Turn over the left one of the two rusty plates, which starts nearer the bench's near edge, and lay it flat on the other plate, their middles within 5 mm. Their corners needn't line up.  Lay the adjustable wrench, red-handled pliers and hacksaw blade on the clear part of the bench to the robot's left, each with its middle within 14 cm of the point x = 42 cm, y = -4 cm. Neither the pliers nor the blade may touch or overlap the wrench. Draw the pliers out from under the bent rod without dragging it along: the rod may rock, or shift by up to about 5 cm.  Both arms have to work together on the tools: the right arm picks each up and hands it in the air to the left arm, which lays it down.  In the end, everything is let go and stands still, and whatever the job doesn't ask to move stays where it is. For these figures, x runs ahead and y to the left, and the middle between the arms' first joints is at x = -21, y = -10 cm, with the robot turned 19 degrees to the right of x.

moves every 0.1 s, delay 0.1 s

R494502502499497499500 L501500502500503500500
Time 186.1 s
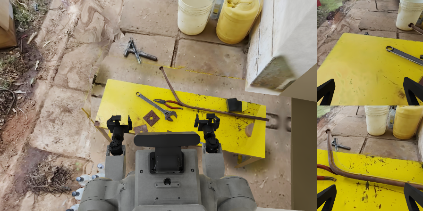C568 R564814367498539592600502502089e562800209 L444812364498538593600500502089e451800205

R490505501497495498500 L503502503498507501500
R477509506494488497495 L505501508497514502500
R470511510492484495500 L503500512497519504500
R464512513491481493494 L502499515497522505494
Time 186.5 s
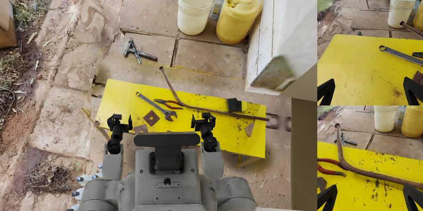C568 R553817369485546588599501516084e567801213 L447812367513539591599501485089e441800209

R465512514492481493500 L502500516496523505494
R464512514491480493493 L503500515496522505494
R483507510495488495495 L500500511497516504500
R483506511495488495500 L500500511497516504500
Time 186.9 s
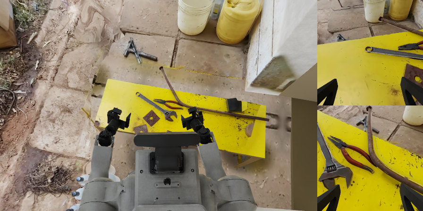C568 R539821372468555577592498539077e578804225 L448811371533543584592505461082e423800218

R474511511493485494500 L505501511496520504500
R459517510490479494500 L505502513496524505500
R467509519493481493492 L498497518497523506493
R470508521493481492492 L497496519498523505493
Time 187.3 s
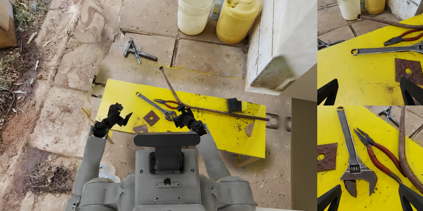C568 R522826375454565560578498563072e588805242 L451811375556549567575505434078e403796233

R468511519492481492492e524495568 L499496519497523505493
R464513516491480493500e520492570 L500498517497523505500
R473511515493484494500e515492560 L499497516497521505495
R487506513496490495500e510493541 L496496514498514504500
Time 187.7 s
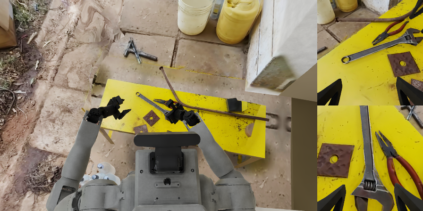C568 R510830377447572544564500577064e593805260 L453810380570554547553505415070e390791249

R494503512497493496500e507494531 L496496515498515504500
R501501508499498497500 L499498512498516503500
R504504503 L500500511498514503500
R504505498 L497496515499513503500
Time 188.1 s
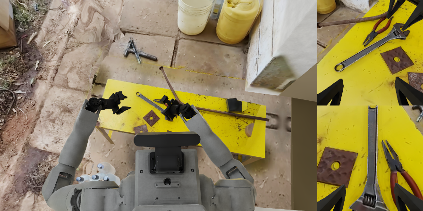C568 R506829382446575538557500582064e594803271 L455810383577557529533504406067e385786263

R504505497 L495497511499510503500
R504504498 L497498513498513503494
R504504498 L500499510497515503494
R504504498 L498498511498513503500
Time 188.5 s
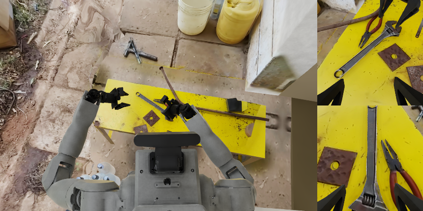C568 R506829382446575538557499582064e594803271 L455809386579560513515502401063e385783274

R504504498 L496494513500508502500
R504504498 L497496509499507502500
R503504498 L499501503499505501500
R502503498 L500503501
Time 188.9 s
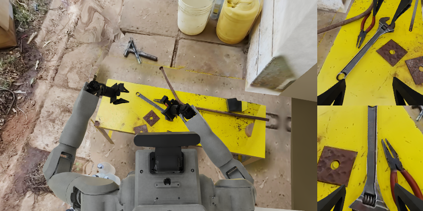C568 R506830381447576538557500582064e595803271 L455807390578562503502502400061e385781283

R502502499 L499503499
L498503498
L498503498
L498503499
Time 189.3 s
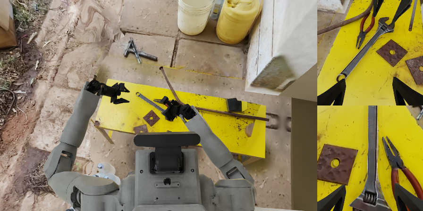C568 R507830381447576537557500582064e595803271 L455807390578562502501502400061e386781284

L498503499
L498502499
L498501499
L498502499
L499502499
L499502499
L498502499
L498502499
L499502499
L499501499
L499501499
L498501499
L499501499
L499501499
L499501499
L499501499
L499501499
L498501499
hold
R498501501
R497503503
R494506505500500500494
R492508507500500501494
R488508507500499501494
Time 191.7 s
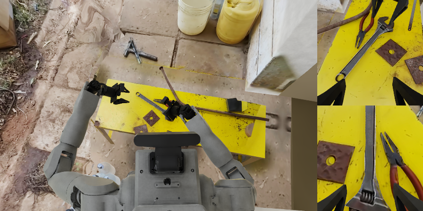C568 R507835382448577537558500581058e594803271 L455808390578562502501502400061e386781284

R488507509
R489506510
R489507510
R489507509500500501494
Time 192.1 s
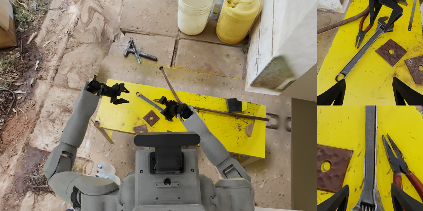C568 R504838384448577537558500582055e591804273 L455808390578562502501502400061e386781284

R488507508500500501494
R490504507
R492502505
R494499503
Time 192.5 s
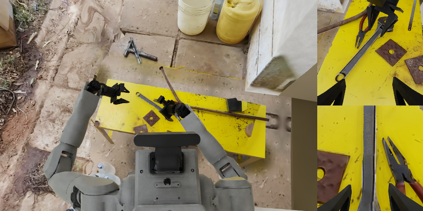C568 R501842386448577536558501582049e588805275 L455808390578562502501502400061e386781284

R496498502
R496497502
R497497502
R496497502
R496497501
R497497501
R497498501
R496497501
R496497501
R496497501
R497497501
R497498501
R497497501
R497498501
R497497501
R497497501
R498498501
R498498501
R498498501
R497498501
R498498501
R498498501
R498498501
R498498501
R499501500
R500503499
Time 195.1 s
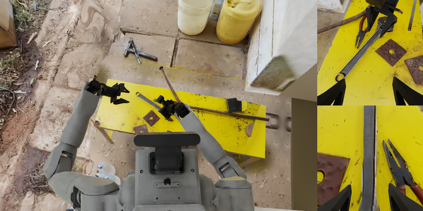C568 R501841387448577537558500582049e587805275 L455808390578562502501502400061e386781284

R500509500
R499514501
R499513500
R497510499
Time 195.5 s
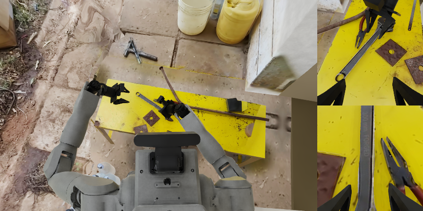C568 R501845388448577537558500582049e587805275 L455808390578562502501502400061e386781284

R497506500
R498504500
R499502499500500500460
R499502499500500500460
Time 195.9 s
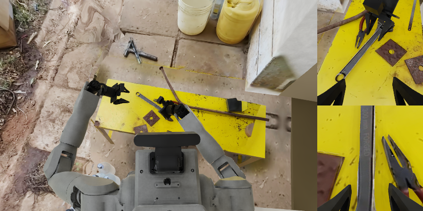C568 R500846388447576537557500582042e586805275 L455808390578562502501502400061e386781284

R501502501500500499466
R501502500500500499468
R501501501500500500468
R501502500500500500468
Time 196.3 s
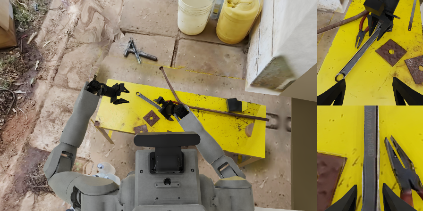C568 R500846387446576537557501582033e586805275 L455808390578562502501502400061e386781284

R501502500
R501503500
R501502500
R502502500
R502502501
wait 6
R501497500 L501501500
R500492500 L502501500
R500480500 L505501501
R499471500 L506501501
R493464501501494500490 L508502501
R488459507503488502490 L509502501
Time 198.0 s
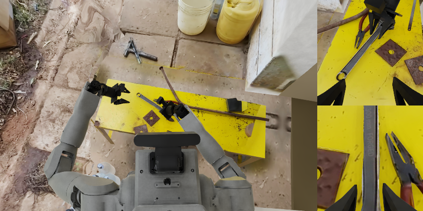C568 R501845385449579534557501582033e588804276 L456808389578562501500501400061e386781284

R482455513503481503490 L509502502
R483453520505479503490 L508501503
R481454521505477502490 L508501503
R481457519504476502490 L508501503
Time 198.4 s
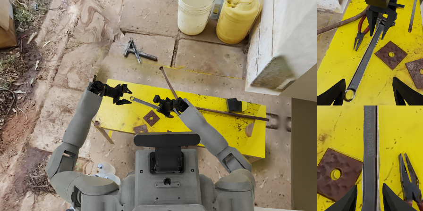C568 R496836385442579520535503593033e594799289 L459810389578562501500501400061e388782285

R481460517503477502490 L508501503
R481460516503477502490 L509501503
R485464516504483502490 L510501503
R489468515504489503490 L511502502
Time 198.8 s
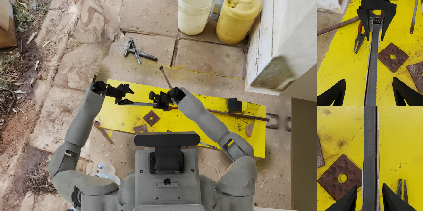C568 R490828387438579501506503600033e595791305 L462810390578562501500501400061e389783286

R492477510502495503490 L513503501
R492485502501497502490 L514503501
R491488498501498503490 L515503501
R491486499501499503490 L516503502
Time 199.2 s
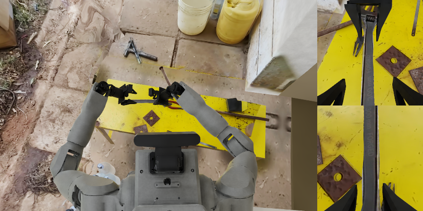C568 R489825391439579500500501600033e595787310 L466812390578562501501501400061e391785286

R492484501501499503490 L516502502
R492484501501499503490 L516502501
R492484501501499503490 L514502501
R492484501501499503490 L514503501
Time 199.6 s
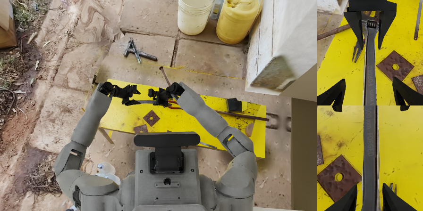C568 R489826390439579499500501600033e595788310 L471814390578562501501501400061e394786287

R492484501501499503490 L511502502
R492484501501499503490 L509500502
R492484501501499503490 L504499502
R493486501501499503490 L501498503
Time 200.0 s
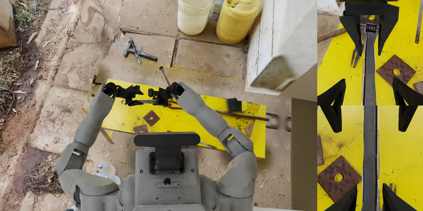C568 R488824390438578499500501600033e595788310 L475815390578562501500501400061e396787288

R496491501 L501499502
R499495501 L501499502
R500498501 L501499502
R500498501 L501499502
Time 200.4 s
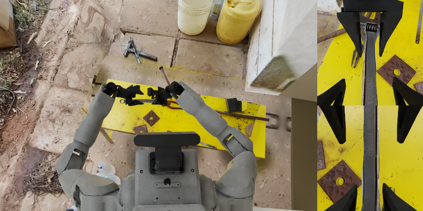C568 R487822390437577499500500600033e594787310 L475815390578562501500501400061e396787288

R500498501
R500498501
R500498501
R500498501
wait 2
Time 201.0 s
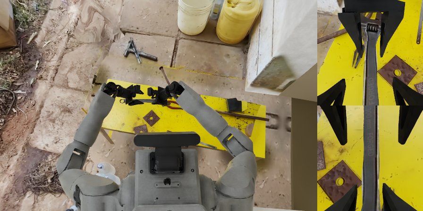C568 R487822390436577500499500600033e594787310 L475814391578562501501501400061e397787288

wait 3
L501503500
L503506499
L506510499
L509513498
L509513499
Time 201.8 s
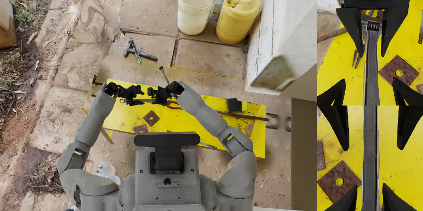C568 R487822391436577500499500600033e594787310 L477817391578562502501501400061e398788288

L507513498
L504511499
L502509499
L501506499
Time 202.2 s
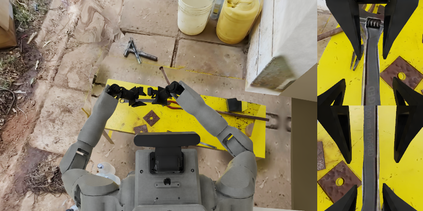C568 R487822391436577500499500600033e594787310 L479821391578562502501501400061e400789288

L501502499
L501501499500500500460
L500501499500500500460
L500500499500500500460
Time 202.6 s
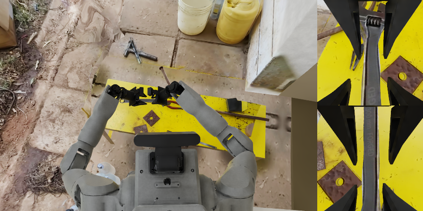C568 R487822391436577500500500600033e594787310 L479822391578562501501501400040e400790288

R500500498 L500500500500500500469
L500500500500500500469
L500500500500500500469
hold
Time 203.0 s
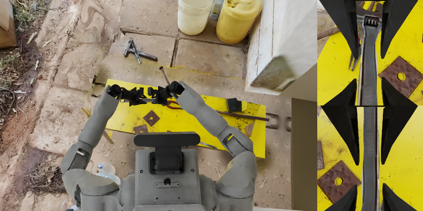C568 R488822391436577500500499600033e595787310 L480822391578562501501501400032e400790288

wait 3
R500501499 L500499501
R500502499 L500498502
R501505498 L500495503
R502508497 L501492505
R503511497 L501491506
R504514496 L502490506
R504514495499500499514 L501489506
R504514494 L501488506
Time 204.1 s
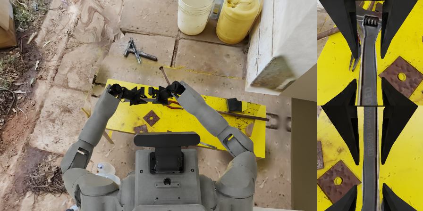C568 R488822391435576500500500600034e595787310 L480822391577564500500500400032e401789289

R507509496500499498527 L499490506
R512506498500501497517 L499489506502499498490
R516503500500502497509 L488491509502493497490
R519503501500502497500 L475495513502487497490
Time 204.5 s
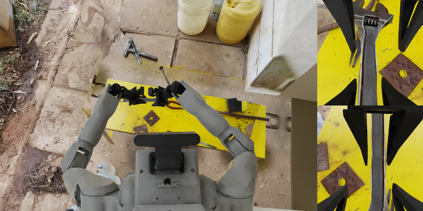C568 R488818389434575498497499600059e596787310 L478823393576565503505500400032e400790288

R516507501500503497500 L459502515501480497490
R512512500499503497500 L449508515500477498490
R508514500499502497500 L448509514501476498490
R506515500499502497500 L450509513501477498490
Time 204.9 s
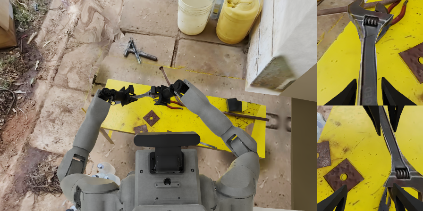C568 R491816390434575499497499600060e599786310 L460828399572565525532500405032e397791280

R506515500499502497500 L458509512501480497490
R506515500500502497500 L466509511501483496490
R506515500500502497500 L483510509501490497490
R507516500499502496500 L496510506502496497490
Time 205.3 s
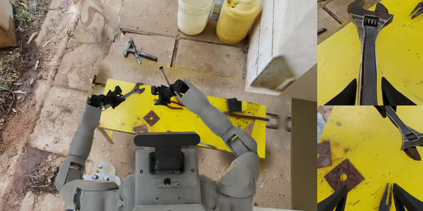C568 R491816390434575499497499600060e599786310 L441837402561566543558500418032e397793271

R507515500499502496500 L505505505502500497490
R507516500500502497500 L507500506503501496490
R508516502500503497500 L505496507504501497490
R509517501499503496500 L503493508504501497490
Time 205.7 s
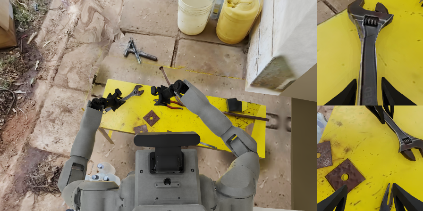C568 R491816389434575498497500600060e599786310 L441844401561566544559498419032e399794270

R513521503499505495500 L503492508504500498490
R517524505499507495500 L503494507503500498490
R521528506499509494500 L503495507503500498490
R524531505499509494500 L502495506
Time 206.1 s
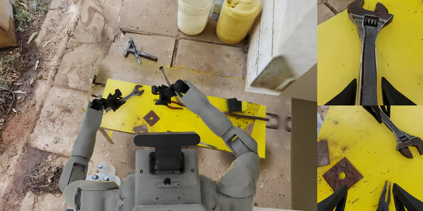C568 R493817391434576501501499600060e599786309 L441846402562565545559500419032e400795271

R524533503498509494500 L503495506502500498514
R524534503498509493500 L503494505502500499507
R524533504498509493500 L503491505502500499518
R524531505499508494500 L501491502500500499512
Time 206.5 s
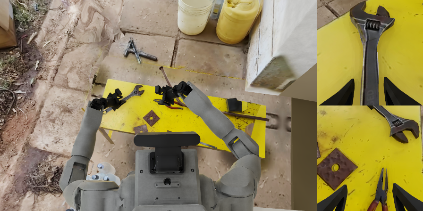C568 R499823394438578507511500599060e601787306 L442844404562563546559501419042e400795271

R525531505499509494500 L501482501500501499508
R526532504498509493500 L501473500
R525532502498508493500 L505463493501506498500
R524531502498508493500 L506458487502510498500
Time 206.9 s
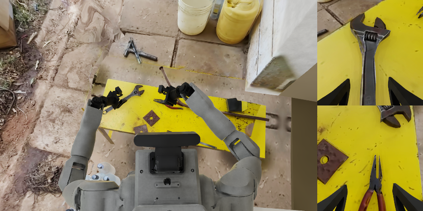C568 R504828396441580511519500598060e602788304 L444837403564562545557500418050e399794271

R521527502499507494500 L510457477502517497500
R517525500499505495500 L513455471502521496500
R513521498499503496500 L513456470502522496500
R511519498499503496500 L514456472503522496500
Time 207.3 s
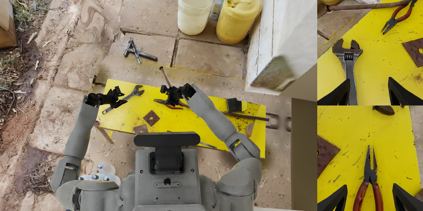C568 R508831398444582514524500597060e602789302 L449819392578557527533499406050e391789271

R510517498499503496500 L511466479502517497500
R510517498499502496500 L507476487502511498500
R509517497499502496500 L503489494501505499500
R509517498499502496500 L502496497
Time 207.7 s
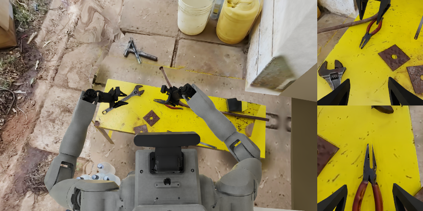C568 R509831398444582514525500597060e602789302 L453808387583554515516502401050e387786273

R509517498499502496500 L501499498
R509516498499502496500 L500499498
R509516498499502496500
R509516498499502496500
R509516498500502496500
R509516498500502496500e498504494
R507513498499501498500
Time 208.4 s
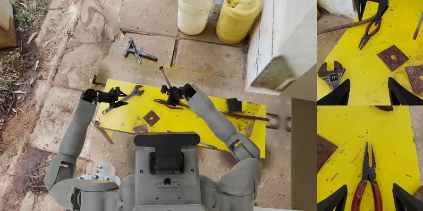C568 R510833398446583515526499597060e602789302 L453808386583554514516501401050e386785273

R505511497
R503510498
R503510498
R503509498
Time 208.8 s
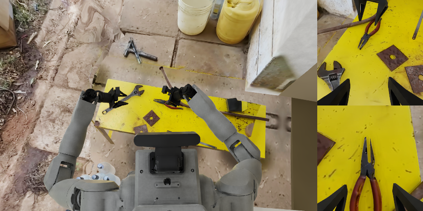C568 R511834398446583515526500597060e602789301 L453808386583554514516501401050e386785273

R503509498
R503509498
R503509498
R503509498
R502508498
R502505499
R500503499
hold
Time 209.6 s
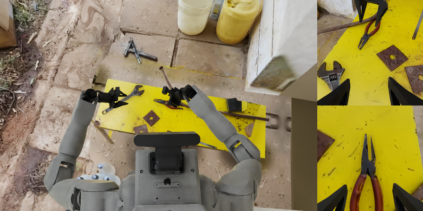C568 R512835398447583514526500596060e602790301 L453808386583554514516501401050e386785273

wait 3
R496504501
R492507501
R485512502500501500500
R480514502
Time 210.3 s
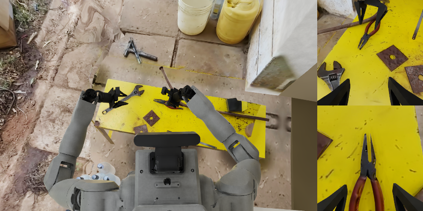C568 R509838398448584515527500596060e599791301 L453808386583554514516501401050e386785273

R483516502
R488517501
R496513502
R500510501
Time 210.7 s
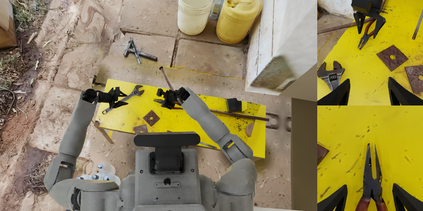C568 R504845398447584515527500596060e595793301 L453808386583554514516501401050e386785273

R501506501
R501505501
R500502501500500500460
R499500501500500500460
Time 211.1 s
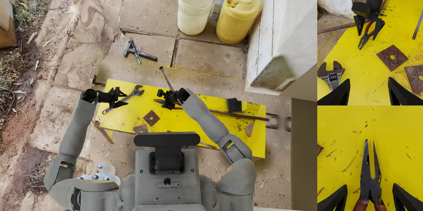C568 R504846399447584515527500596053e594793301 L453808386583554514516501401050e386785273

R500500501500500500460
R501500501501500499473
R502500501501501499473
R502500502501501499473
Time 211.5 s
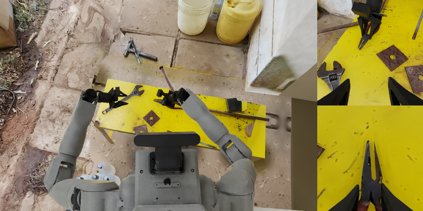C568 R504846398447584514527501596028e594793301 L453808386583554514516501401050e386785273

R502501502
R502501502
R501500502
R501500502
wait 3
R501498501 L501501500
R501496501 L502501501
R499492501 L504501501
R498488501 L506502501
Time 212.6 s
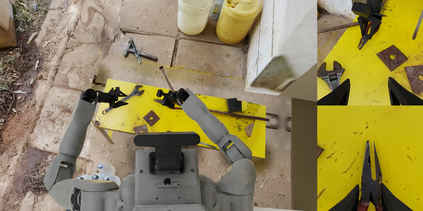C568 R504846398448584516528500596028e594793301 L453808386583554514516501401050e386785273

R488486499 L507503501
R480486497 L508502502
R473481497500496502490 L509502502
R467475497500493503490 L508502503
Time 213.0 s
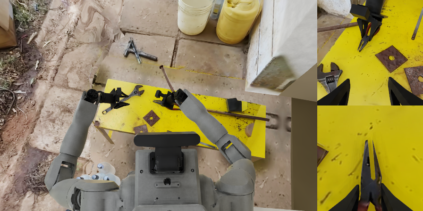C568 R501846396450586515529500596028e593793301 L455810386583554513515501401050e387786273

R469461498500486503490 L507502503
R472451497501481503490 L508501503
R477444499502477502490 L508502503
R481442500503476502490 L508502503
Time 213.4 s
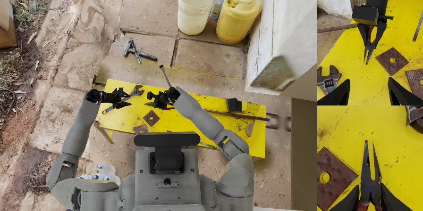C568 R489837390447585502508502600028e591790308 L457810386583554513515501401050e389787273

R488454502502482501490e500480528 L509503503
R491465503502489502490e497487518 L510503503
R495481501500495501490 L512503503
R495490497499497502490 L514504503
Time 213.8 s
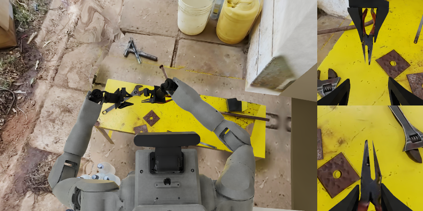C568 R486824391448585494488499599028e591783318 L461811386583554513515501401050e390788274

R496492498 L515504503
R496491500 L515504504
R497491500 L515504504
R497491500 L515504504
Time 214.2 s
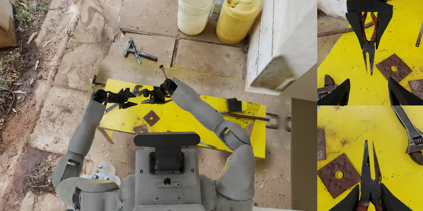C568 R486824390448585493486500599028e591783318 L466813387583554513515501401050e393789275

R497491499 L514504504
R497491500 L513504504
R497493500 L510503504
R497493500 L507502503
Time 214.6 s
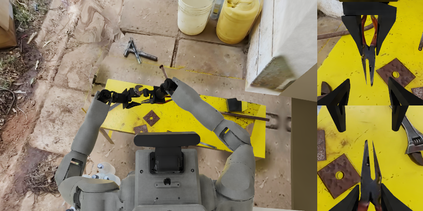C568 R486823391447585493486500599028e591783318 L471814388583554513515501401050e396791277

R498493500 L503501503
R498494500 L501501503
R498494500 L501501502
R498494500 L501501502
R498493500 L501501502
R498493500
R498495500
